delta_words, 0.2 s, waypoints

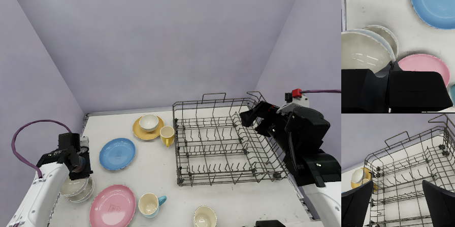R 289 443 390, -2 23 97, 92 38 -7, 88. L -379 670 283, -23 91 35, 94 11 33, 2. Camera 812, -2 73 69, 100 3 0

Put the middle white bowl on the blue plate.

R right 0 L right 4 up 1 away 8 cw 1 close 2
